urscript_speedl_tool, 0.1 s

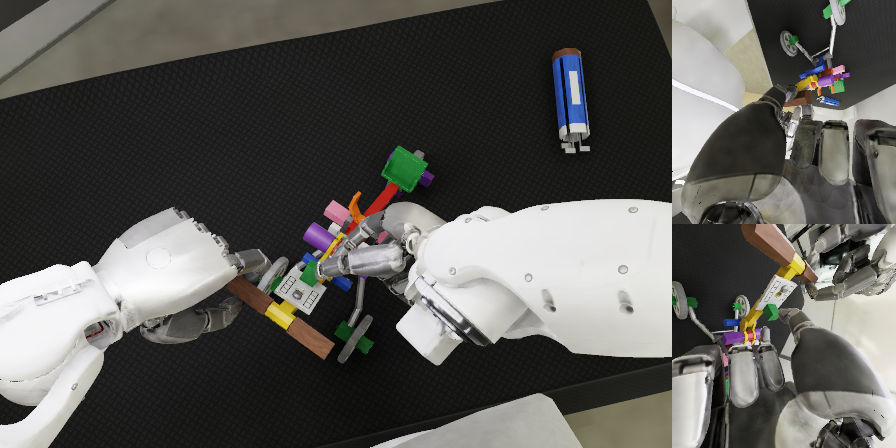R -4 685 135, -77 60 -21, -44 -75 -50, 28, tips -44 -79 196, -41 -115 197, -20 -77 100, 0 -78 94, 18 -84 82. L -95 663 105, 35 94 3, 48 -21 85, 16, tips -41 84 191, -41 109 192, -22 77 101, -3 78 96, 16 84 85. Camera 940, 0 97 26, 100 0 0

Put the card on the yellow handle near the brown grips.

speedl(in_tool([-0.024, -0.010, -0.164, 0.00, 0.00, 0.00]), a=5) # right
rq_move(173) # right
set_thumb([0.000, 0.000, 0.000]) # right
set_index([0.000, 0.000, 0.000]) # right
set_middle([0.000, 0.000, 0.000]) # right
set_ring([0.000, 0.000, 0.000]) # right
set_little([0.000, 0.000, 0.000]) # right
speedl(in_tool([0.000, 0.000, 0.000, 0.02, 0.01, 0.00]), a=5) # left
rq_move(255) # left
set_thumb([0.000, 0.000, 0.000]) # left
set_index([0.000, 0.000, 0.000]) # left
set_middle([0.000, 0.000, 0.000]) # left
set_ring([0.000, 0.000, 0.000]) # left
set_little([0.000, 0.000, 0.000]) # left
